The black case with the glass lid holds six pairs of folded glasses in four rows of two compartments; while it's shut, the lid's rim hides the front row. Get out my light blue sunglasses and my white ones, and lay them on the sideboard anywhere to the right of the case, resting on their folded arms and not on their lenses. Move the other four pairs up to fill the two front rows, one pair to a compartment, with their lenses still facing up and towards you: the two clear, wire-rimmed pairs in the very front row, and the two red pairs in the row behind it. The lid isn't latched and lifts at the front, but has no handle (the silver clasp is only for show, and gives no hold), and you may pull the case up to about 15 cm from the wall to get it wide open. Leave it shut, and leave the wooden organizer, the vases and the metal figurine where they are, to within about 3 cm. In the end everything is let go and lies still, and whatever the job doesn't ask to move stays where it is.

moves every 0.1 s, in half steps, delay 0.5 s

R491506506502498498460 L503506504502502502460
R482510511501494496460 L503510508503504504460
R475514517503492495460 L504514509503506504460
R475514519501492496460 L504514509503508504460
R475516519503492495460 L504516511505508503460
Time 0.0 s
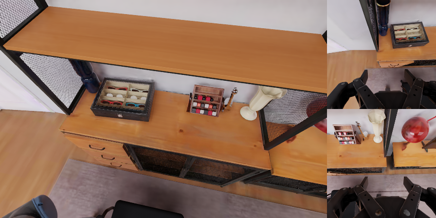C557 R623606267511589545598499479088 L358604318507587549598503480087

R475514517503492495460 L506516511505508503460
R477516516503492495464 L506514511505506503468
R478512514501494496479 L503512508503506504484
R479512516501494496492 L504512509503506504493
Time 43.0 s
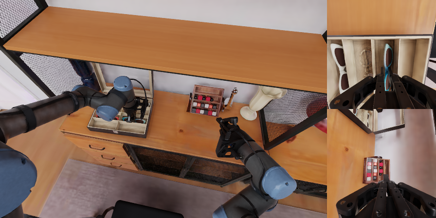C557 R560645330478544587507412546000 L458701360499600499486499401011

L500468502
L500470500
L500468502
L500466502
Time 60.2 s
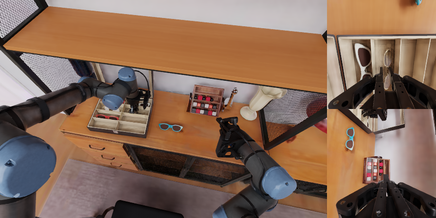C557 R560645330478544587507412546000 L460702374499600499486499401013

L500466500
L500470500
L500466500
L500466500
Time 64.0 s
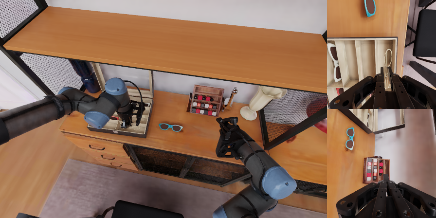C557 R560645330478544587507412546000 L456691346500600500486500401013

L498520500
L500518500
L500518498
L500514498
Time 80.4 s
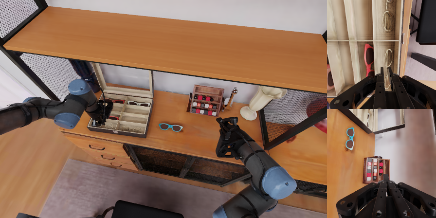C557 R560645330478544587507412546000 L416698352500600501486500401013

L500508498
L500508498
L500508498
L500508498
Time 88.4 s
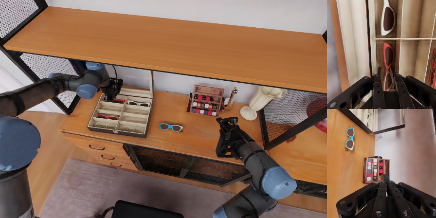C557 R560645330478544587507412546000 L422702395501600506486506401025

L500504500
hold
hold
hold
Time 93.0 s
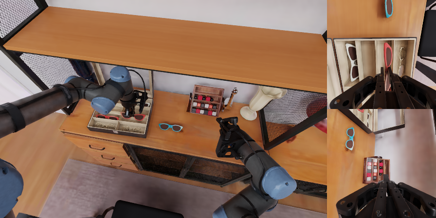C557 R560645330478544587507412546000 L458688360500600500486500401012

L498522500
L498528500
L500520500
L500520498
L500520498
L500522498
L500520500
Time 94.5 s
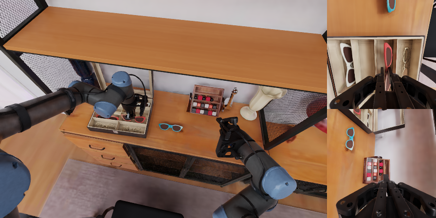C557 R560645330478544587507412546000 L458697360500600500486500401012

L500512500
L500510498
L500510498
L500510498
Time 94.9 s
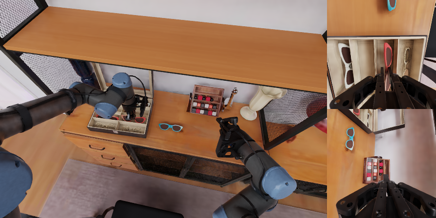C557 R560645330478544587507412546000 L458698360500600500486500401012

L500510500
L500510498
L500510498
L500510498
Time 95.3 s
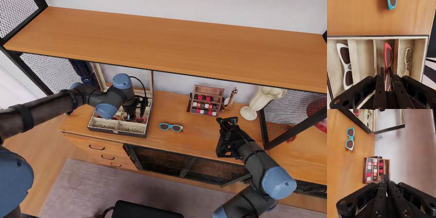C557 R560645330478544587507412546000 L458699360500600500486500401012

L500510500
L500510498
L500510498
L500508498
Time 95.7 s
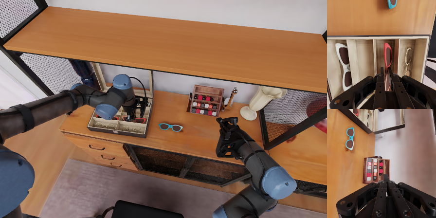C557 R560645330478544587507412546000 L458700360500600500486500401012

L500508500
L500506500
L500506500
hold
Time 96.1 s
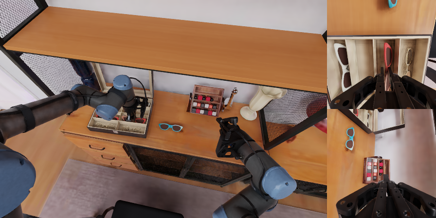C557 R560645330478544587507412546000 L458701360500600500486500401012

hold
hold
hold
L500500500500500500514
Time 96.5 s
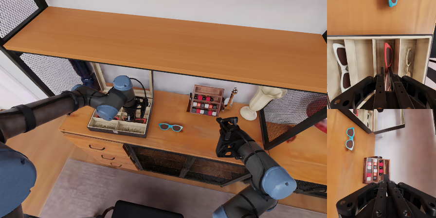C557 R560645330478544587507412546000 L458702360500600500486500401012

L500498500500500500513
L500498500500500500513
hold
hold
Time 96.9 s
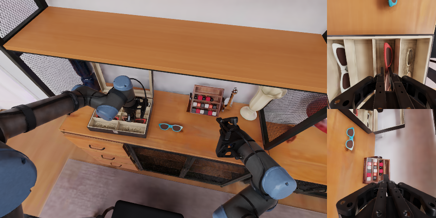C557 R560645330478544587507412546000 L458702360500600500486500401012

hold
L500486500
L500474500
L500470500
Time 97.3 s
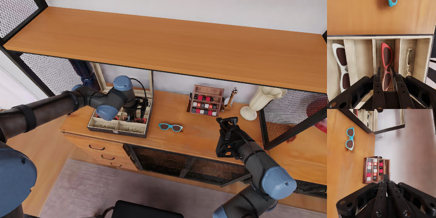C557 R560645330478544587507412546000 L458702360500600500486500401025

L500470500
L500468500
L500470500
L500482500
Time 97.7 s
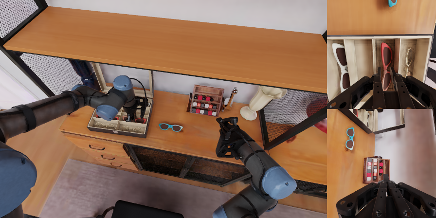C557 R560645330478544587507412546000 L458700360500600500486500401025

L500492500
L500496500
hold
hold
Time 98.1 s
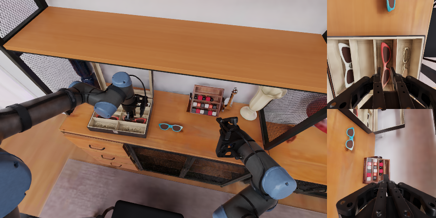C557 R560645330478544587507412546000 L458695360500600500486500401025

hold
hold
L501500540504500499500
L499500626516500497500
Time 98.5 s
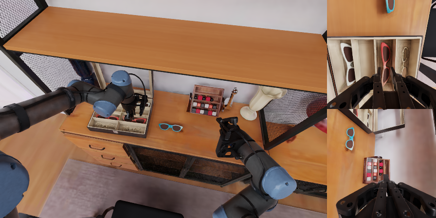C557 R560645330478544587507412546000 L458694360500600500486500401025

L490502701526500495500
L483506684524500498500
L489506596512500500500
L496506525
L500504500
L500504500
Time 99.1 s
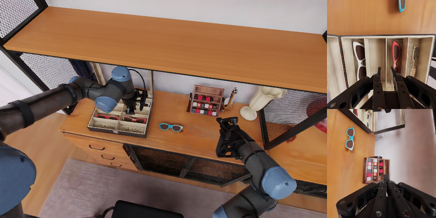C557 R560645330478544587507412546000 L457694383502599510486511402025

L500504500
L500504500
L500504500
hold
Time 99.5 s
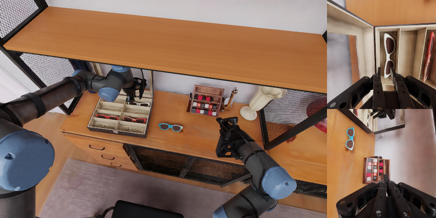C557 R560645330478544587507412546000 L456694391502599514486514402025

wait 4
L509504496496500501500
L517508495492500501500
L523510494490500500500
L523510494492500499500
L515506495
L515506495494500501500
L516506497494500501500
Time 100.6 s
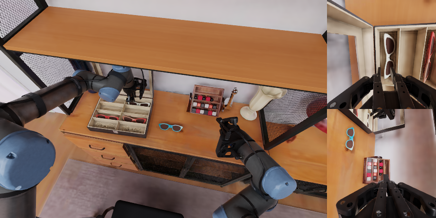C557 R560645330478544587507412546000 L458695391501599511486511402025

L516506497494500501500
L509510496
L504514497
L502516498
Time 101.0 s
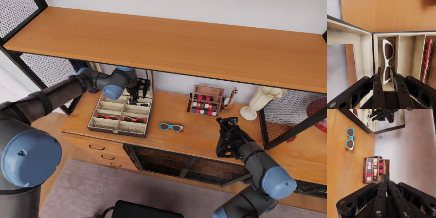C557 R560645330478544587507412546000 L461696390501600507485507401025

L500516498
L500514498
L500514498
L502512498
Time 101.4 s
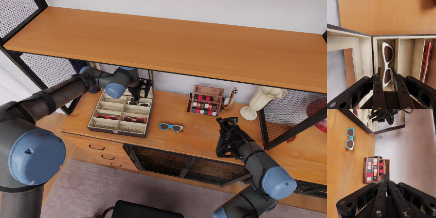C557 R560645330478544587507412546000 L462698390501600505485505401025

L502512498
L500510500
L500510498
L500508498
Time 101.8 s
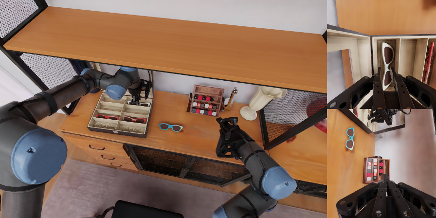C557 R560645330478544587507412546000 L462700390501600505485505401025

L500508498
L502506500
L502506500
L500508498
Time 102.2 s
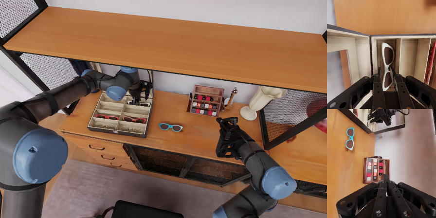C557 R560645330478544587507412546000 L462702390501600505485505401025

L500506500
L500506498
L502506500
L502506500
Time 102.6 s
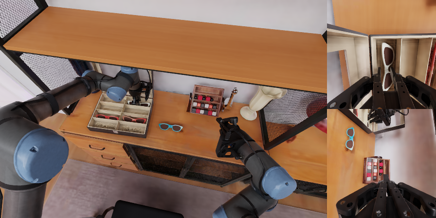C557 R560645330478544587507412546000 L462703390500600505485505401025

L500508500
L500506500
L500506498
L500504498
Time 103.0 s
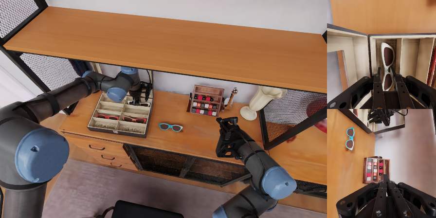C557 R560645330478544587507412546000 L462704390501600505485505401025

hold
hold
hold
L500502498500500500475
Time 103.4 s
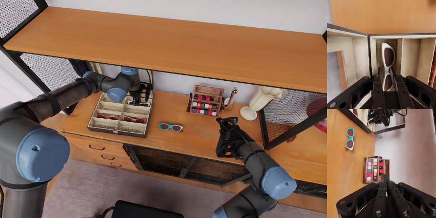C557 R560645330478544587507412546000 L462705390501600505485505401025

L500500500500500500475
L500500500500500500476
L500496498500500500479
L500496498500500500480
L500496498498500500480
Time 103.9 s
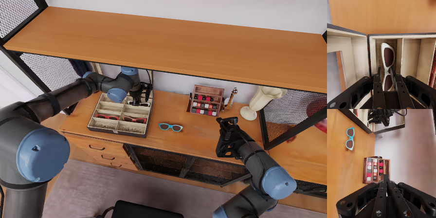C557 R560645330478544587507412546000 L462705389501600505485505401023

L500496498
L500494498
L500486500502500500482
L500474500504500499483
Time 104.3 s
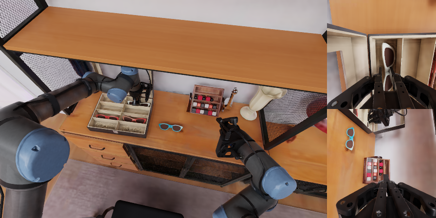C557 R560645330478544587507412546000 L462704389501600505485505401020

L500470500506500499483
L500466500506500499485
L502464500506500499485
L502464502504500499485
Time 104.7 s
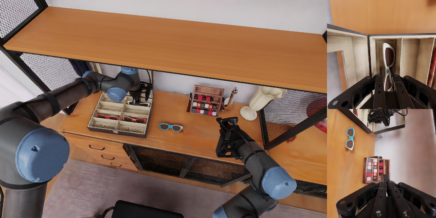C557 R560645330478544587507412546000 L462704389501600505485505401017

L502466502506500499490
L500464502
L500464500506500499490
L500466500504500499490
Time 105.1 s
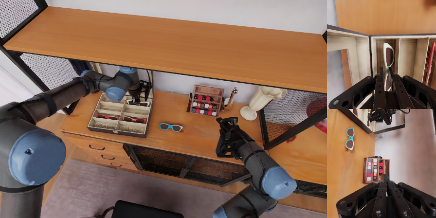C557 R560645330478544587507412546000 L462699389501600508485508401015

L500464500506500499490
L502466502
L502478500
L502488500
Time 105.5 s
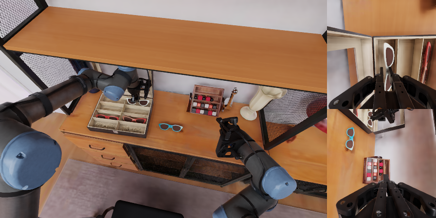C557 R560645330478544587507412546000 L462693389502599511485511402015

L500492500
L500494500
L500494500
L500496500
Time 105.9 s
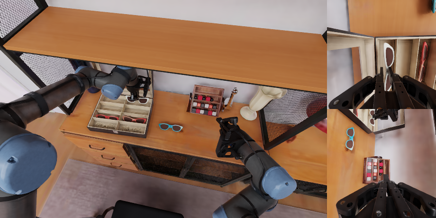C557 R560645330478544587507412546000 L462689390502599512485512402015

hold
hold
hold
L533500472
